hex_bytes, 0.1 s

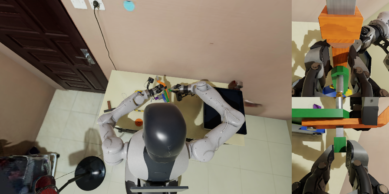R 214 1073 456, -85 50 16, -28 -69 67, 20. L 152 1048 474, 91 1 43, 30 -74 -61, 27. Camera 1227, -1 94 34, 100 1 0

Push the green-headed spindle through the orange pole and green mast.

810805814800800800FFF800800800800800800FFF
